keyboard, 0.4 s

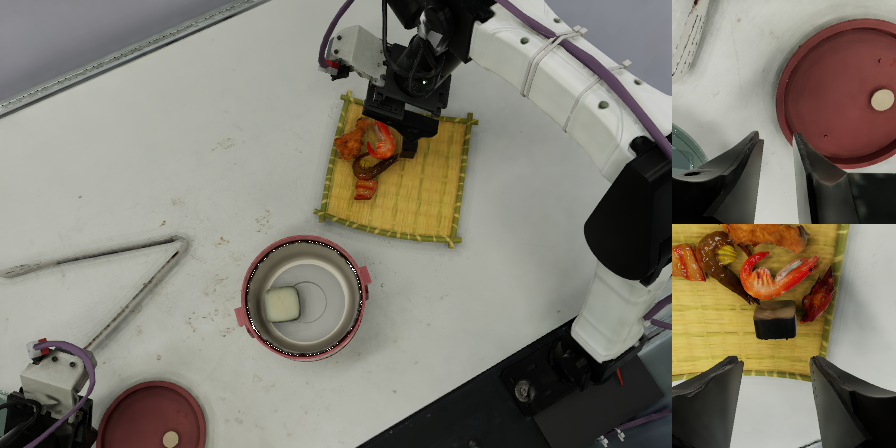R 115 664 344, -26 97 4, 18 1 98, 49. L -311 699 -74, 13 90 41, 96 -1 -27, 22. Camera 775, 1 96 27, 100 -1 0

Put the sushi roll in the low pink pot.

R> d3 f44 s2 q2 z5 L> x1
